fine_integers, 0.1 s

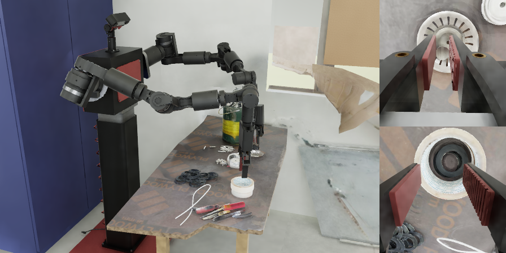R 634 -189 100, -4 11 -99, 40 -91 -11, 45. L 612 195 57, 11 -4 -99, -99 11 -11, 14. Camera 939 -1676 849, -32 88 -34, 94 34 0
63445,-18853,10041,-29640,-6229,318,4508,61232,19522,5700,-20548,22951,-1564,1437

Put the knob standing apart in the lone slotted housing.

63448,-18857,10023,-29642,-6236,318,4584,61325,19751,5580,-20577,22917,-1623,0
